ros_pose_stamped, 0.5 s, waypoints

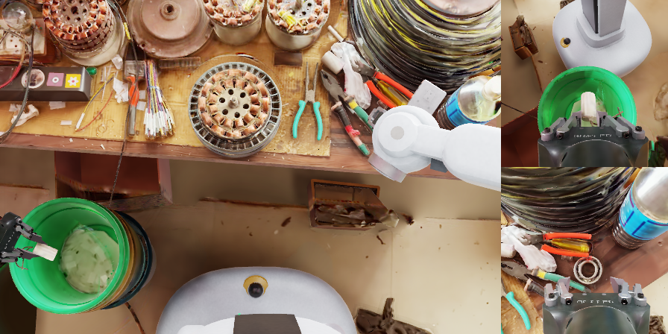R 419 -266 480, 28 -20 -94, -59 -81 0, 67. L 208 429 399, -16 -34 -93, -90 43 0, 24. Camera 142 16 1583, 19 0 -98, -2 -100 0
right_pose: {position: {x: 0.4189, y: -0.2665, z: 0.4795}, orientation: {x: 0.937, y: -0.304, z: 0.166, w: 0.055}}
right_gripper: {position: 0.0665}
left_pose: {position: {x: 0.2082, y: 0.4288, z: 0.3992}, orientation: {x: 0.526, y: -0.829, z: 0.102, w: 0.160}}
left_gripper: {position: 0.0238}

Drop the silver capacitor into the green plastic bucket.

right_pose: {position: {x: 0.4258, y: -0.2704, z: 0.4558}, orientation: {x: 0.936, y: -0.304, z: 0.166, w: 0.055}}
right_gripper: {position: 0.0680}
left_pose: {position: {x: 0.2087, y: 0.4283, z: 0.3682}, orientation: {x: 0.525, y: -0.830, z: 0.102, w: 0.159}}
left_gripper: {position: 0.0000}
